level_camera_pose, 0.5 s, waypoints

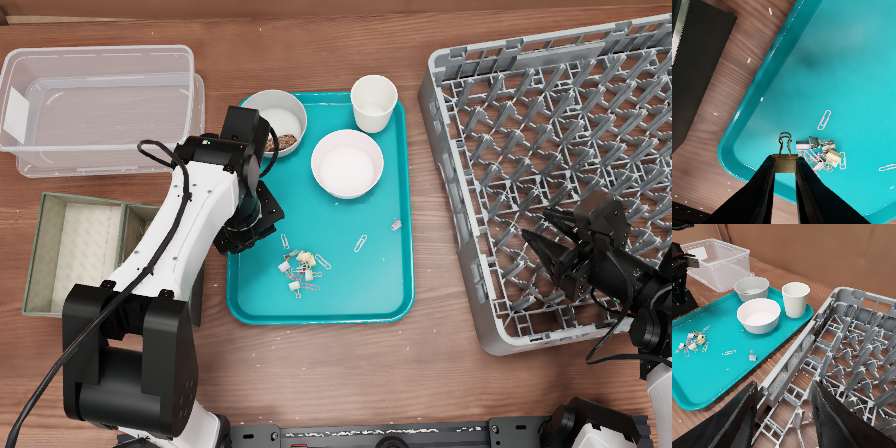R 260 702 219, -62 40 67, 74 1 67, 39. L -135 811 239, 0 100 -4, 83 2 56, 16. Camera 906, -1 95 30, 100 1 0
R565676305438540567574501567039 L466703310500600496583502556016

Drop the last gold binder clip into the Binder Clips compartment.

R565676305438540567574501567040 L444696310500600499590500543012
